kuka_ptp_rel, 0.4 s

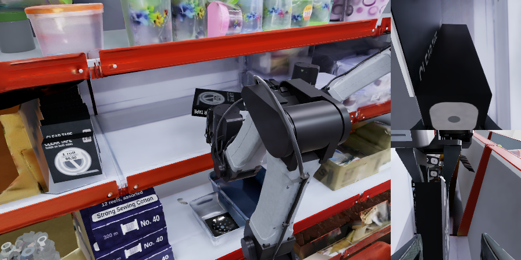R joints 38 115 72 48 -45 -95, 360 115 463, 13 99 6, -14 -4 99, 50. L joints -7 80 21 65 15 93, 377 215 445, 91 -39 11, 14 4 -99, 27. Camera -257 573 758, 81 -37 -45, -43 -90 -4

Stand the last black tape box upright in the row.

R: PTP_REL {A1 -2.64, A2 -3.91, A3 -6.28, A4 2.44, A5 -2.54, A6 0.26}
R: GRIP(70.3)
L: PTP_REL {A1 -0.64, A2 -1.33, A3 -3.88, A4 6.59, A5 -9.18, A6 -6.90}
L: GRIP(21.4)
